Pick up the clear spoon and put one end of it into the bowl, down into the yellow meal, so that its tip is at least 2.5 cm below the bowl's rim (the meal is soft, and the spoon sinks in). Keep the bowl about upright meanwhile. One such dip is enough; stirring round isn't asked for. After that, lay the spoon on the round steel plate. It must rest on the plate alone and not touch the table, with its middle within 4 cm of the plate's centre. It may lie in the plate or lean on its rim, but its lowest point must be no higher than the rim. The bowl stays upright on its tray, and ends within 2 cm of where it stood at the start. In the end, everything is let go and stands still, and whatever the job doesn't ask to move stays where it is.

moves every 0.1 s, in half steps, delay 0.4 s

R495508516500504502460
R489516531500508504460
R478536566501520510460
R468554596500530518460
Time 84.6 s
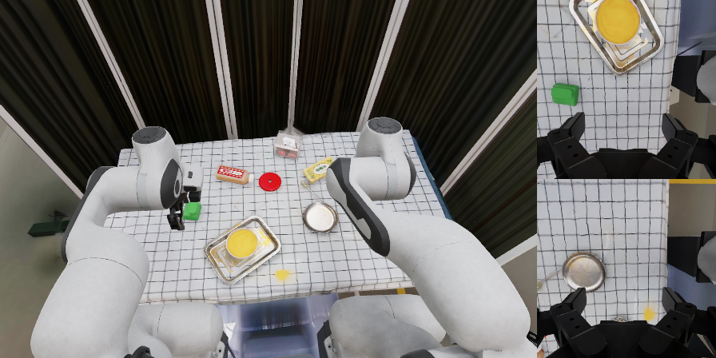C556 R564704364503600496505496400085e568617249 L436705357500600496505496400085e444618242

R459574621500544526467
R458588637499556530476
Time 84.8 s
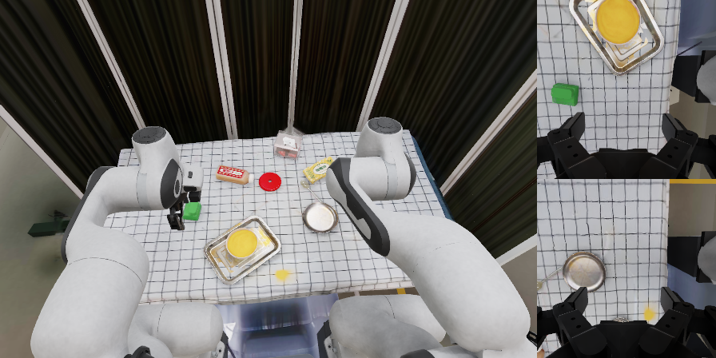C556 R564704365503600497504497400077e568617249 L436705357500600496505496400085e444618242

R460598639501562532486
R462602639503566534495
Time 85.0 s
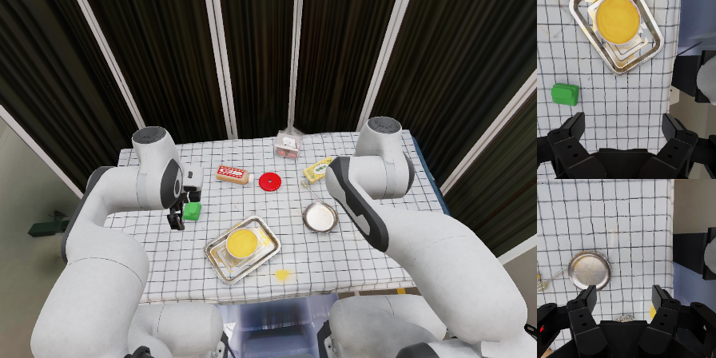C556 R562706368501600499501499400058e568616252 L436705357500600496505496400085e444618242

R464604631507568535500
R465604625509568533500
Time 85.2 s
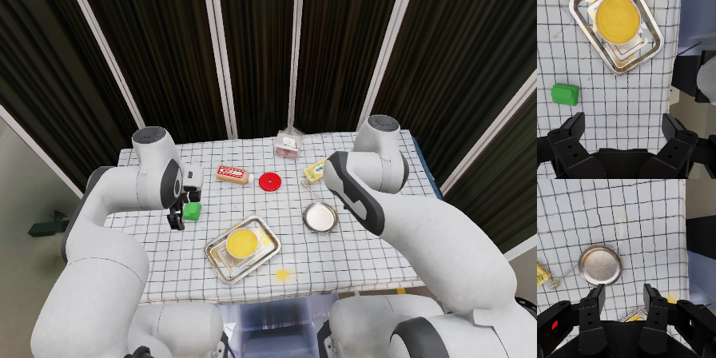C556 R559710376494600501491501400040e568613261 L436705357500600496505496400085e444618242

R465612619513568531500
R464618615515568529500
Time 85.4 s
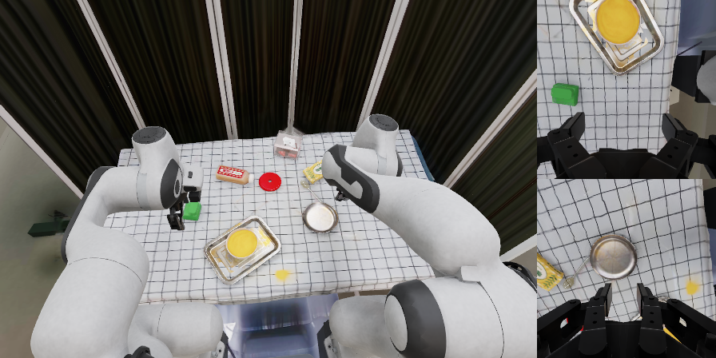C556 R556716386486599505476501403030e567610272 L436705357500600496505496400085e444618242

R467632607516564523500
R473636598516554519500
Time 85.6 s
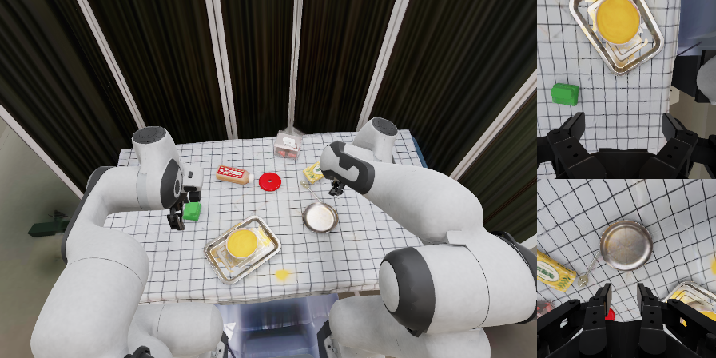C556 R553723395478597511460501408030e567610283 L436705357500600496505496400085e444618242

R481614575511538511500
R486618565509530507500
